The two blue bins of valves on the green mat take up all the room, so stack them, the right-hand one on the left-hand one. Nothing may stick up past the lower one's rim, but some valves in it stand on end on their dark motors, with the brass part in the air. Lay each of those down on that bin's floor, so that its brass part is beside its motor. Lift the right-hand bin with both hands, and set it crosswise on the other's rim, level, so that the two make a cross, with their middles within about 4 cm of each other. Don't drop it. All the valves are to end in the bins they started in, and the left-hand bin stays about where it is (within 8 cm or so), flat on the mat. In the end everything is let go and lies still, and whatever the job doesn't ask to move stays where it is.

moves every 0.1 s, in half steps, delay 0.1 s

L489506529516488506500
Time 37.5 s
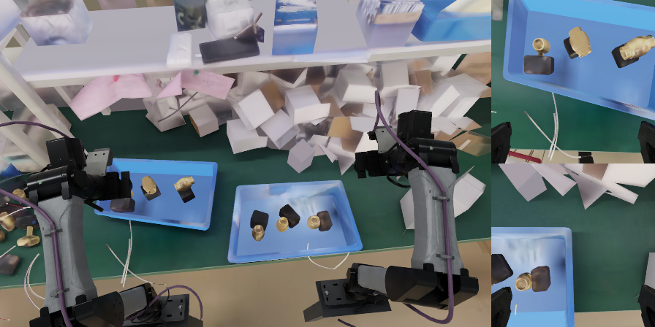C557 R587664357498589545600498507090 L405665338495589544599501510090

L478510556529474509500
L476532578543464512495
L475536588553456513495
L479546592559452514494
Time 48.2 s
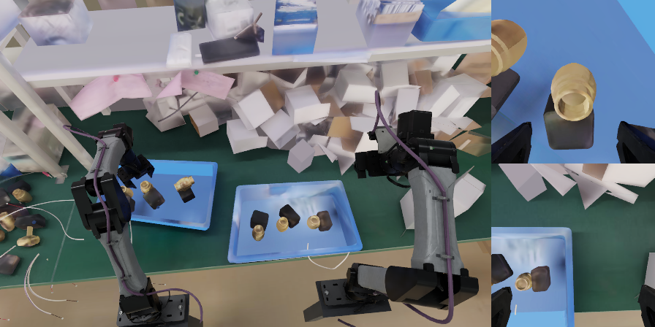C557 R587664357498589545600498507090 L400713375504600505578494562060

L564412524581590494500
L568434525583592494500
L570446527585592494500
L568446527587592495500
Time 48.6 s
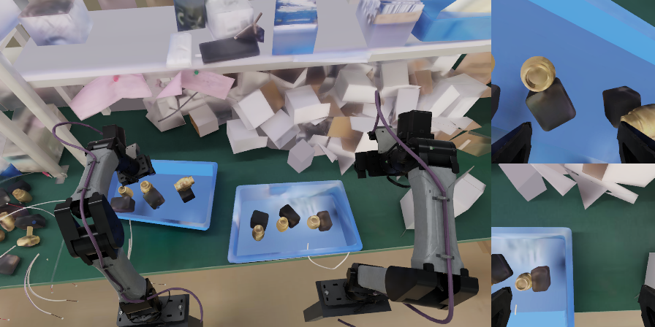C557 R587664357498589545600498507090 L408707372515595527593477527060

L566444525591592495500
L566442523595594495500
L569448517595594495506
L569452511595594495506
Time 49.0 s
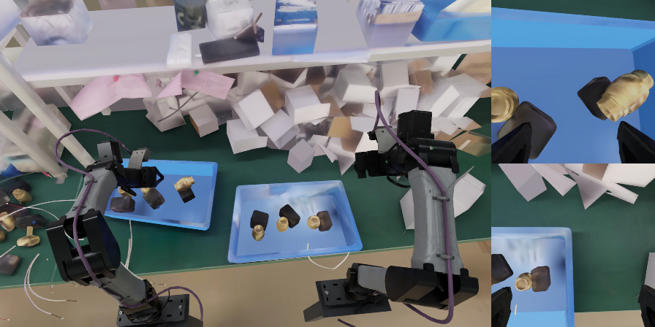C557 R587664357498589545600498507090 L416707370536581546593471479062

L570460505595592493506
L568464499595592493500
L563472494587584493505
L559484492577578492500
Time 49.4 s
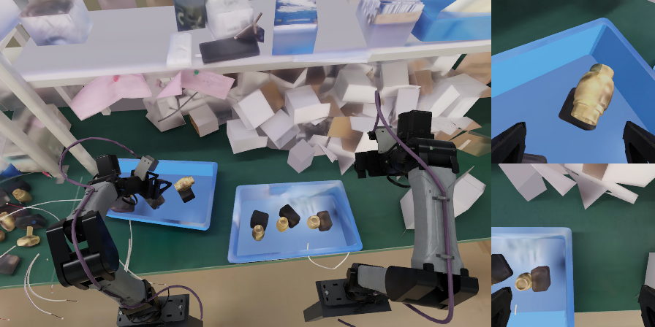C557 R587664357498589545600498507090 L423707369559562551575482436069

L547500493555558489500
L533506495535540489500
L522492498525524490500
L516480500519514490500
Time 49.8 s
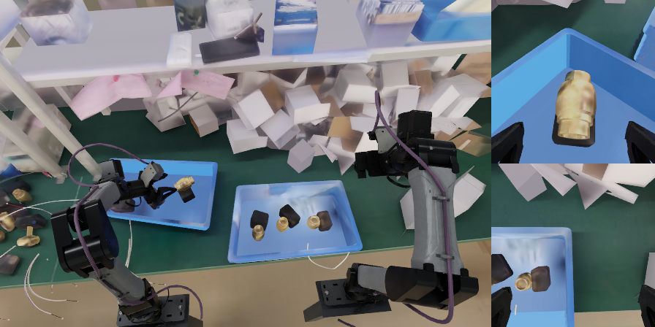C557 R587664357498589545600498507090 L428712369573551545555495417072

L512470501517510492500
L510472503515508491500
L510472503515506491500
L508472503513506491500
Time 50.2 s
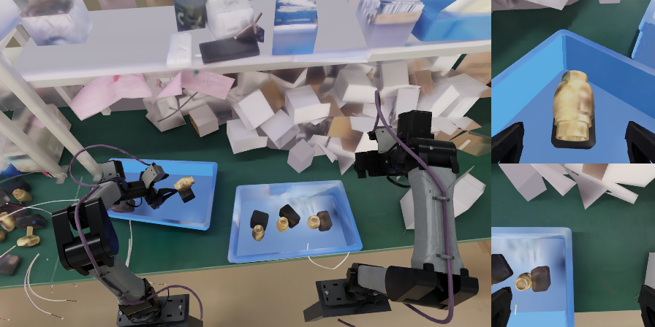C557 R587664357498589545600498507090 L429712369574550545553498415072

L508474503513504491500
L508474503511504491500
L508474503511504491500
L508474501511504491500
L508474501511504491500
L508474501511504491500
L508474501511504491500
L508474501511504491500
L508476501509504493500
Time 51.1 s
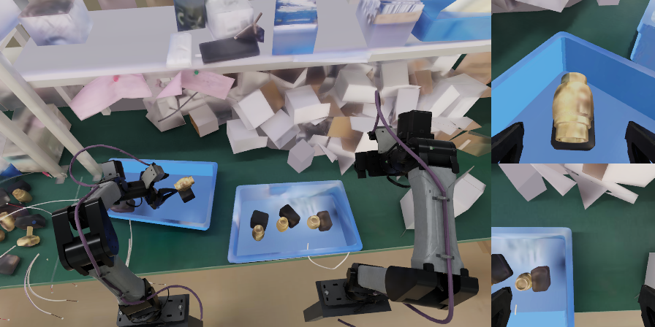C557 R587664357498589545600498507090 L429711369575549545552498415072

L506482501507504495500
L504486500506502497500
L502488500
L502490500
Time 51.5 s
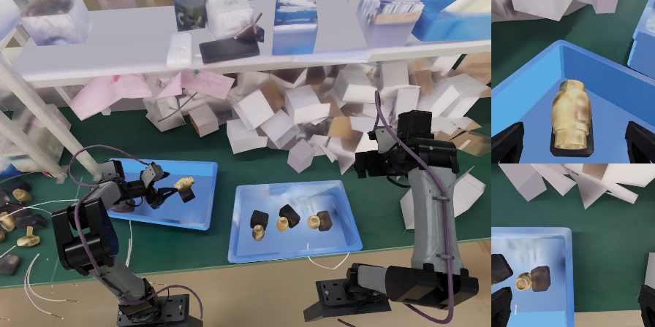C557 R587664357498589545600498507090 L430710369577545545551498414072

L500492500
L500492500
L502494498
L502494498
L502494498
L502494498
L514512505502502500500
L525532513500504500500
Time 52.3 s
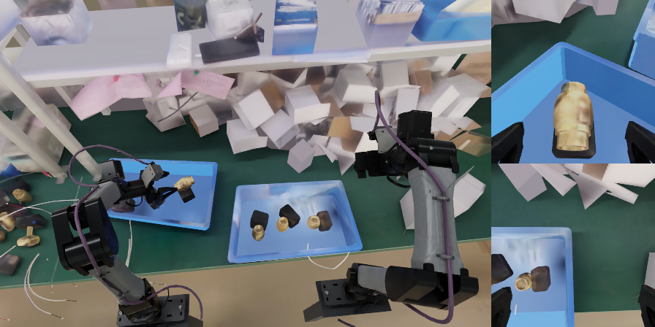C557 R587664357498589545600498507090 L430709369577545545551500414072

L538556522500506500500
L550578527496508498500
L548582525494506499495
L540572526498504500495
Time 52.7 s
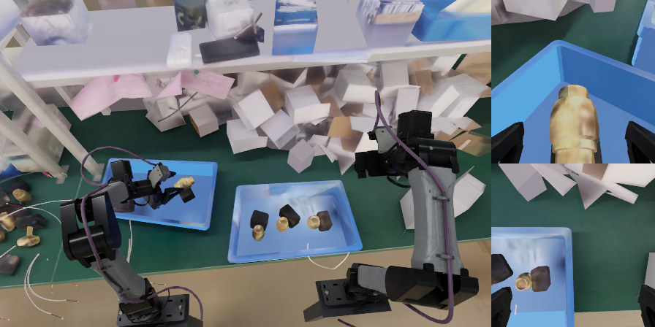C557 R587664357498589545600498507090 L435716372579544542547500412071

L520544520500500502494
L509526515500498502494
L501516506498496504494
L502516502498496504494
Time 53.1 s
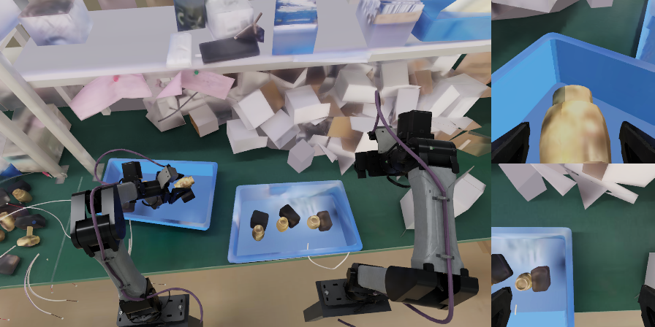C557 R587664357498589545600498507090 L439722375580543541545501411062

L502516500496496504494
L502518498496496504494
L502518498494498503494
L502518498494498503494
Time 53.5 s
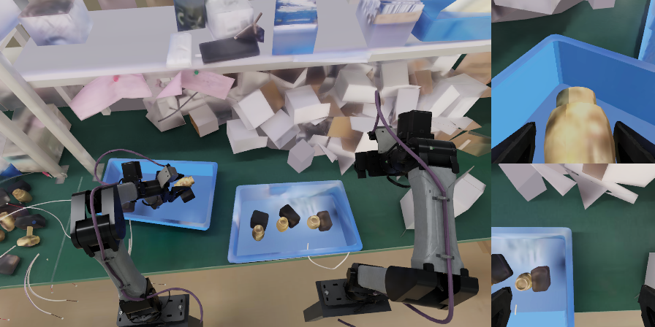C557 R587664357498589545600498507090 L439722375580542542546502411053

L502518498494498503494
L502518498494498503494
L502518498494498503494
L502518498494498503494
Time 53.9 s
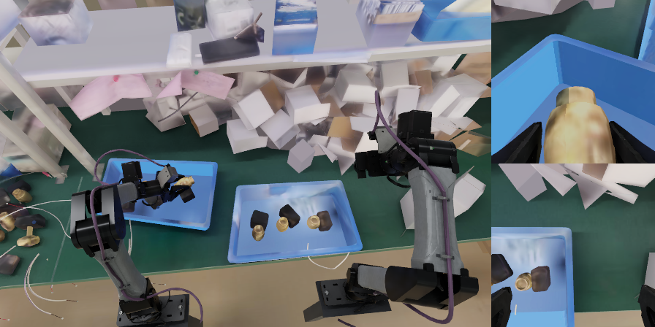C557 R587664357498589545600498507090 L439722375580542542546502411045

L502518498494498503494
L500516498494498503494
L500514498496498504494
L498512500496498502494
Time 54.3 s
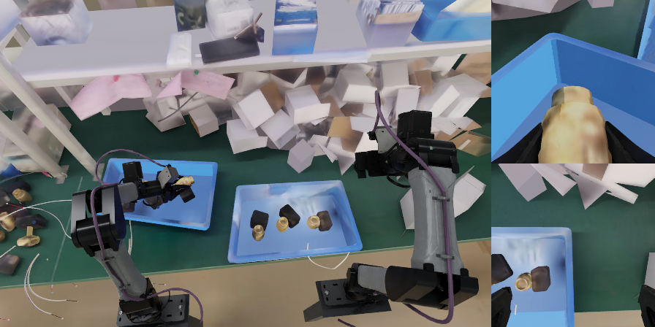C557 R587664357498589545600498507090 L439722375580543541545501411037

L498512500496496502495
L498512500496498502495
L494488495489492511507
L493464491482486520500
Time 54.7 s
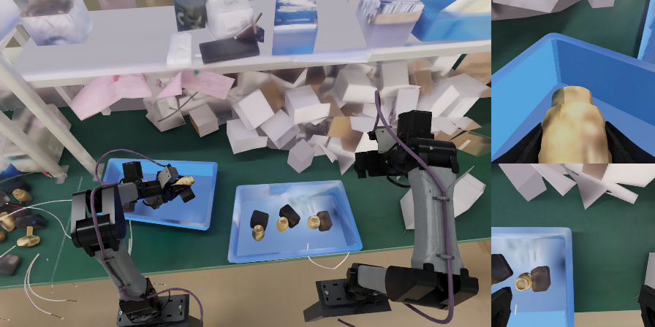C557 R587664357498589545600498507090 L439722375580543541546501411037

L480458480472472537500
L467454471465462551500
L463460468464460555500
L463468470469460553500
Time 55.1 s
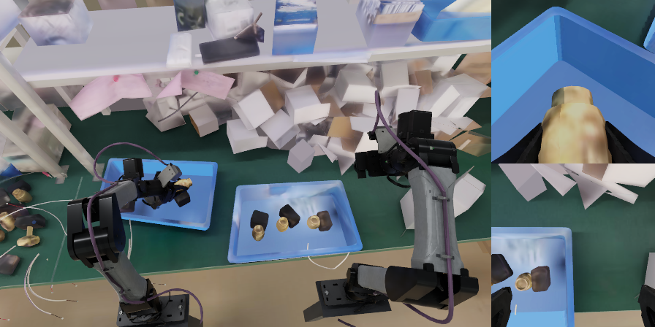C557 R587664357498589545600498507090 L437721371565564541556496417037

L468484479467464553500
L467492489467466553500
L474500501467474553500
L477512510467478551500
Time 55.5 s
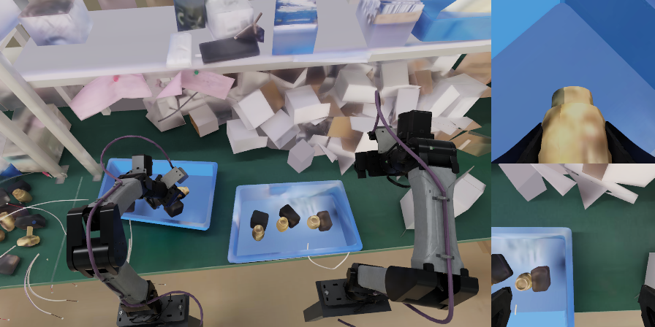C557 R587664357498589545600498507090 L434723364539587530568495427037

L488536515465484545500
L497552512464490539500
L508546523473494529500
L513546529480496524500
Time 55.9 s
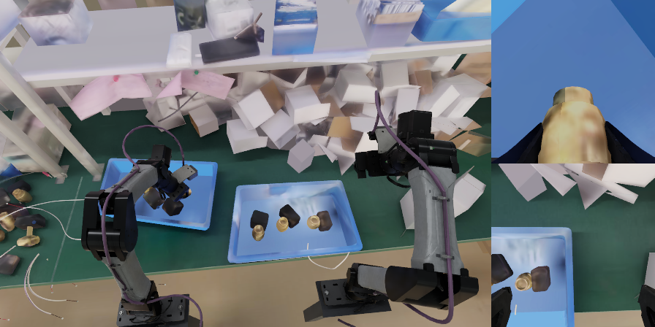C557 R587664357498589545600498507090 L436729368519597516571498429037

L513546527488496515500
L512542523495496508500
L505522513
L504520504498498502500
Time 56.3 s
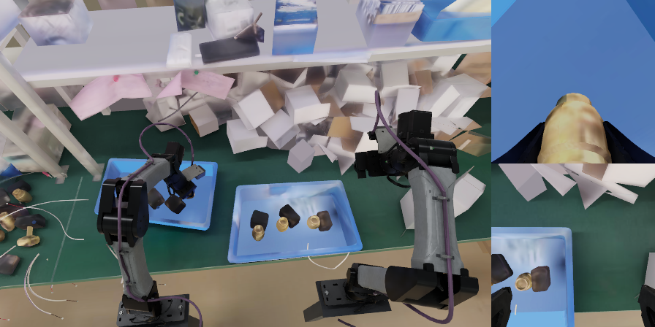C557 R587664357498589545600498507090 L438735371513599509571497429037

L504520504498498502524
L503520506498498502524
L504514504500498502514
L501500506
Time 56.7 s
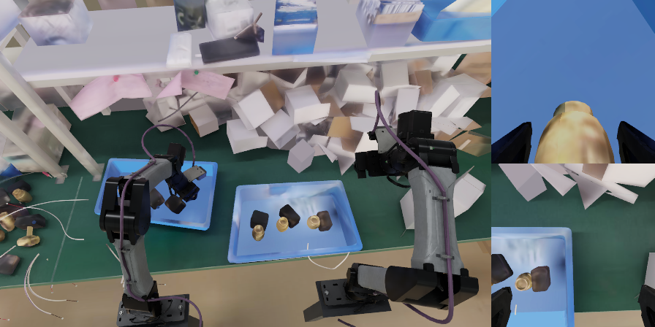C557 R587664357498589545600498507090 L439738371512599508571497429060

L499496508
L499496506
L498496504
L498496504
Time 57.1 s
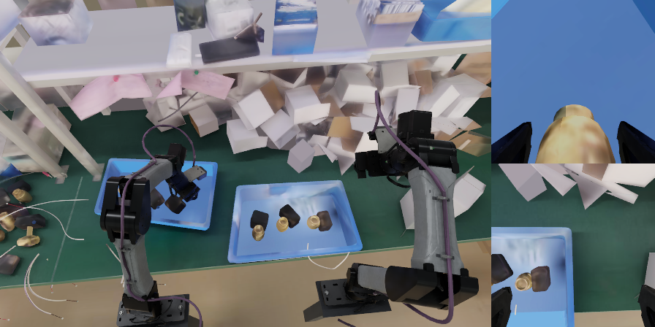C557 R587664357498589545600498507090 L439738372512599509571497430060

L498496502
L498496502
L498496502
L498496502
L498496502
L498496502
L498496502
L500496502
L500496502
L500496502
L500496502
L500496502
L500496502
L500496502
L500496502
L502496502
L502496502
L502496502
L500496502
L500496502
L500496502
L500496502
hold
R480506494498494498500 L498472500
R463514488498488496500 L498448500
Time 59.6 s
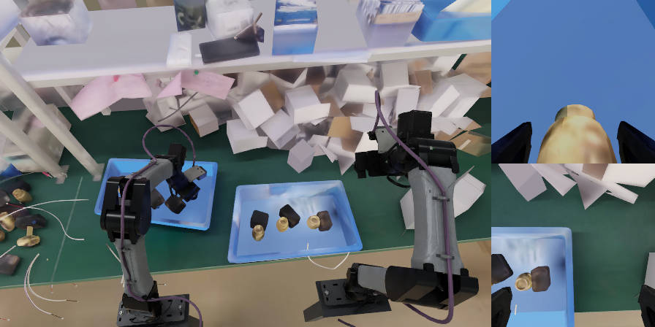C557 R587664357498589545600498507090 L439738372512599509571498430060

R434528477497480492500 L496404498
R419536466497476488500 L494366497
R412542459498472484492 L509344491502504496500
R414546457498472482492 L526342480501508494500
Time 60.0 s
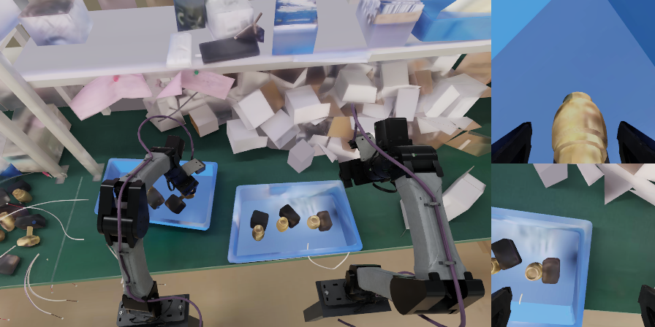C557 R575669353495591542597495523088 L439725374512599511571499430060

R418554454498472480492 L571386471497518488500
R422558452498472478500 L614428467498528482500
R429562449501470474494 L646468466496534476500
R435564447503470472500 L657480475501536472500
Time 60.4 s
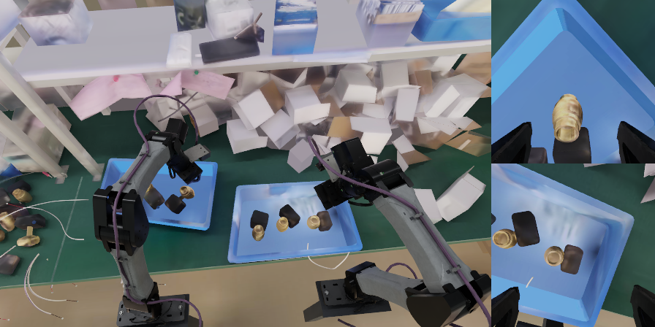C557 R558679344495593537588487545078 L450707374517598514564500423060

R441566444505468468494 L658482490505534470500
R445568442507468467500 L657488501507532469500
R454568439512464463494 L658500508507532469500
R460572438514464461500 L660514510507534469500
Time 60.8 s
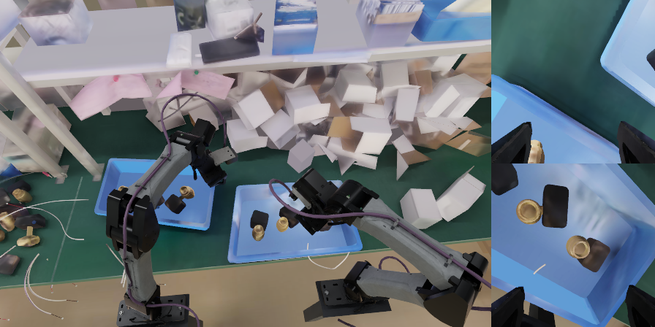C557 R545690332501594535570474566071 L474703371531594513548496412060

R468574437518460456494 L662522510507534469496
R472572435525456454500 L664522510509534467500
R482566438531454455494 L664522512511534467494
R490560441536452457500 L664522512512536465500
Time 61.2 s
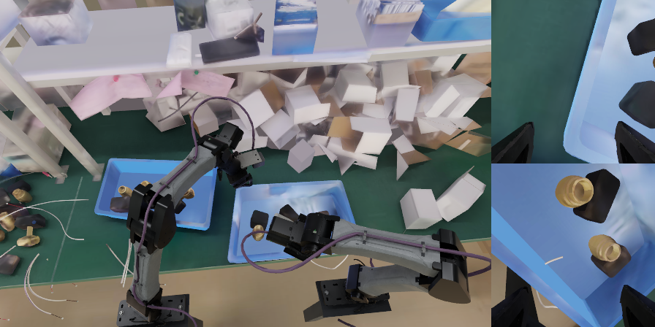C557 R537703318510590542539458582063 L499707371544589509531495405056

R499548454540454462495 L657522514511534467495
R504540462542456466500 L652524511511534467500
R506524479537466475500 L624520508509530473500
R507514487534472481500 L602516506508526477500
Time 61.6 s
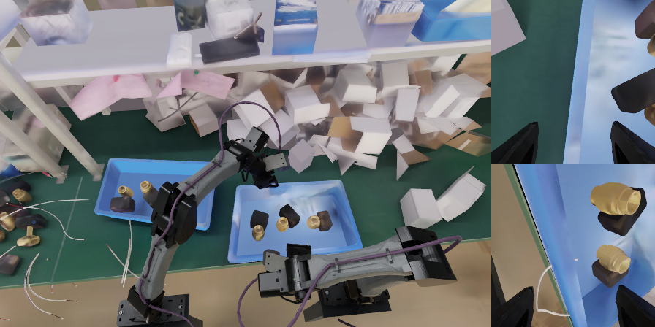C557 R534713307512580558504441581058 L522711372557582506515497401051

R508502501525486488500 L562510506506518482500
R509496509519494492500 L534506505503512488500
R511492515515500495500 L516506504501510492500
R513492513513500495500 L512508505503508492500
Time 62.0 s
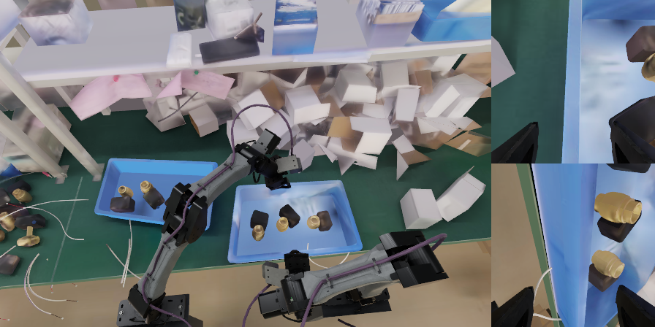C557 R533715304510575565495435576058 L531711372562579504508499400051

R513492513511500495500 L510514503501508494500
R513494513511500493500 L508518503498506496500
R513494511511498493500 L506518501498506496500
R513494511511498493500 L506518501498506496500
